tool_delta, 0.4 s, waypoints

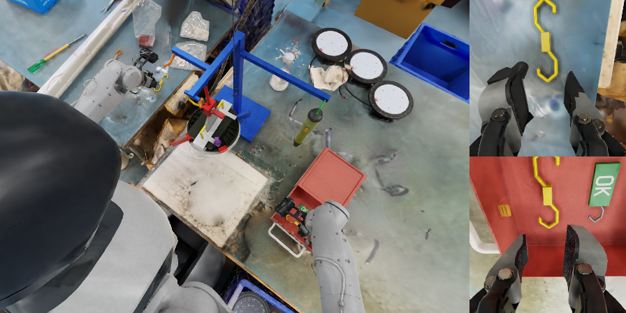R 255 902 26, 0 100 -1, 67 0 75, 33. L -373 913 657, 13 85 50, 88 14 -46, 30. Camera 992, 0 95 31, 100 0 0

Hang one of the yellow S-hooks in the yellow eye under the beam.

R500500500500500500499 L499500513500500500499
